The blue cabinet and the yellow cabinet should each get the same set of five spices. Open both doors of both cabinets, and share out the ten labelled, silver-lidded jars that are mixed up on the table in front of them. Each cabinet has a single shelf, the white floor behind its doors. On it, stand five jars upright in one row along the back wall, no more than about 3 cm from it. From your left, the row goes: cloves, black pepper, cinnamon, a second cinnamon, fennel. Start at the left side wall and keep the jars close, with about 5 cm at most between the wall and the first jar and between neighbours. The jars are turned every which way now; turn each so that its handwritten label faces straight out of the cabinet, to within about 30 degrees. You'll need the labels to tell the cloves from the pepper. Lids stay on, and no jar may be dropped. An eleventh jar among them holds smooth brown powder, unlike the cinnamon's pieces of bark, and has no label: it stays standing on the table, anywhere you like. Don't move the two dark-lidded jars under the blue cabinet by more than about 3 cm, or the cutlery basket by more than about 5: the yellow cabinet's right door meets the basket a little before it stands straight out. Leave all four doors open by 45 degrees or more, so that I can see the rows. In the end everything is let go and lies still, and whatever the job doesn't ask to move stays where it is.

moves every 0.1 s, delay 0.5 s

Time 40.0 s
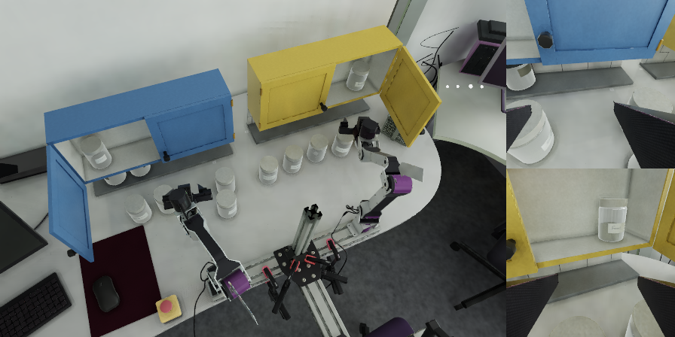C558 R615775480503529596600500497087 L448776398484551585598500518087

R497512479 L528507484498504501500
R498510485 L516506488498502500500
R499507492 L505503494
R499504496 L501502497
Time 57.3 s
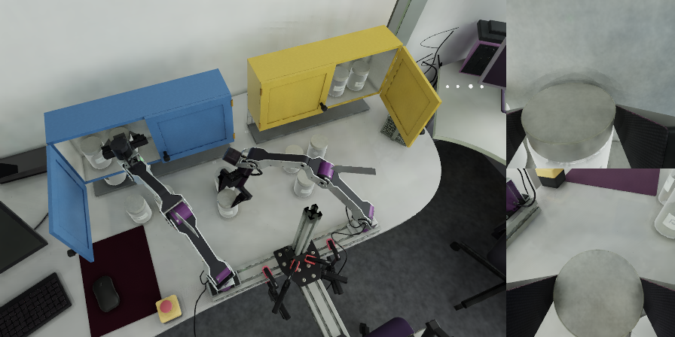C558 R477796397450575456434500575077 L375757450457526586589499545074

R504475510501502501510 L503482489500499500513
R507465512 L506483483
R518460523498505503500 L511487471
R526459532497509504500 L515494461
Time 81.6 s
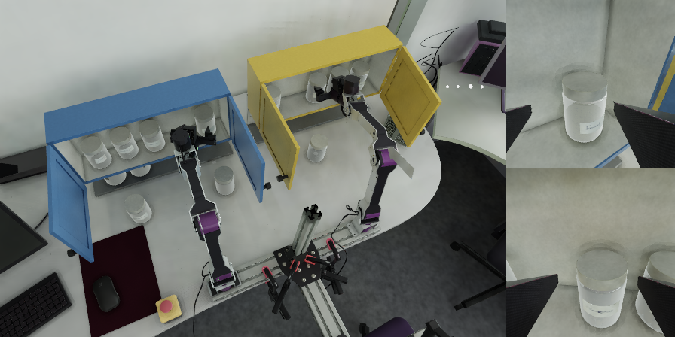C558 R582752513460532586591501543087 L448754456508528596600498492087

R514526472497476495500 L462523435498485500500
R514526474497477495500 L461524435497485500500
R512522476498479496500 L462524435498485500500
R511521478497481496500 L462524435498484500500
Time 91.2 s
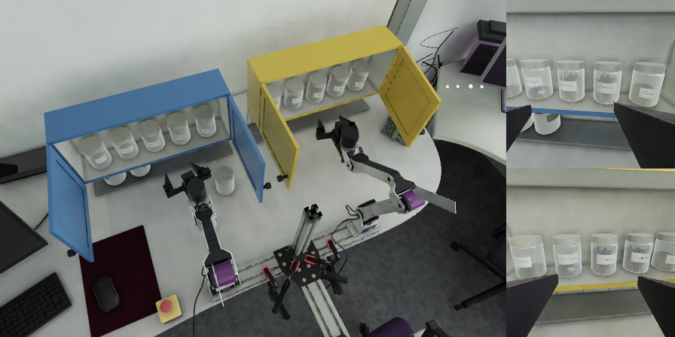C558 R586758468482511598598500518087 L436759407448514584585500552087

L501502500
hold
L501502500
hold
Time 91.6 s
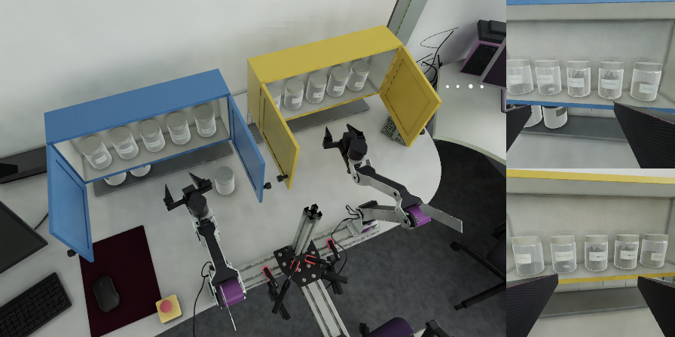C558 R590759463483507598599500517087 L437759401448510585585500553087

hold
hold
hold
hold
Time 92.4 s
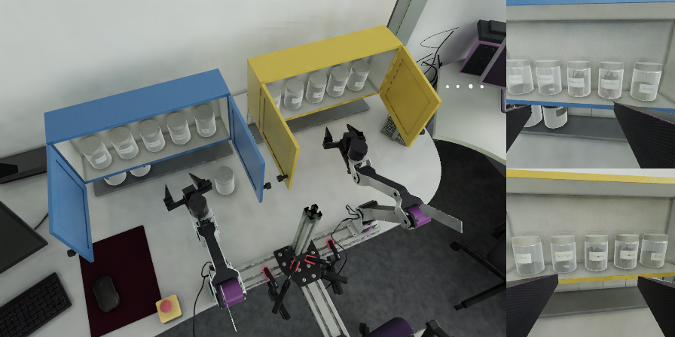C558 R590759463483507598599500517087 L437759401448510585585500553087

hold
hold
hold
hold
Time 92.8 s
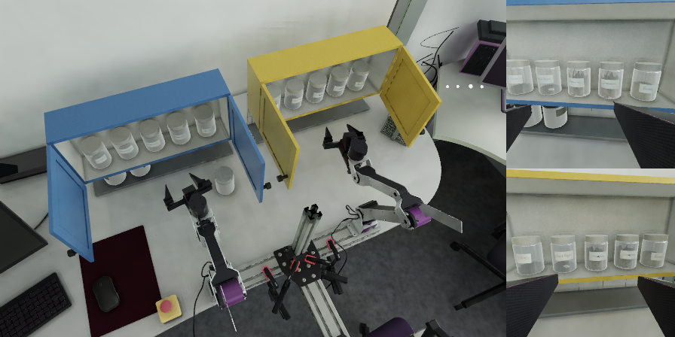C558 R590759463483507598599500517087 L437759401448510585585500553087

done
